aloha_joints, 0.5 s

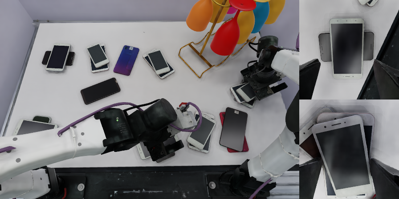R joints -14 111 72 -40 24 55, 356 -433 30, 11 -45 -89, -95 -31 4, 77. L joints -65 90 63 -27 2 2, 146 -44 106, 21 -53 -82, -93 -36 0, 90. Camera -5 -6 704, 42 -1 -91, -1 -100 1
[-1.141, 1.575, 1.102, -0.472, 0.032, 0.031, 0.99, -0.239, 1.930, 1.264, -0.689, 0.424, 0.968, 0.85]

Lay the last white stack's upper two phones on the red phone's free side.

[-1.141, 1.575, 1.102, -0.472, 0.032, 0.031, 1.00, -0.354, 1.547, 1.084, -0.715, 0.286, 0.551, 0.39]
